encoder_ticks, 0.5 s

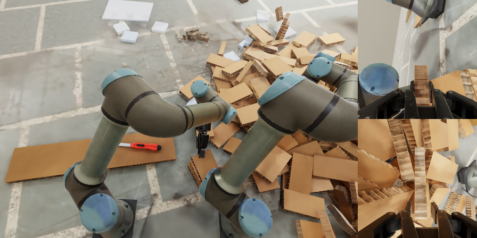R joints 49 -60 81 -77 -91 -100, 465 -497 191, -45 36 -82, -73 38 57, 39. L joints 42 -50 86 -60 -132 -295, 265 -101 162, -95 7 -30, 31 15 -94, 26. Camera -82 3 1031, 52 0 -85, 3 -100 1
2605,1362,2970,1176,1007,906,39,2526,1484,3022,1370,548,-1312,26

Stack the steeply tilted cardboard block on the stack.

2602,1352,3031,1126,1009,908,35,2530,1496,3039,1338,543,-1315,48
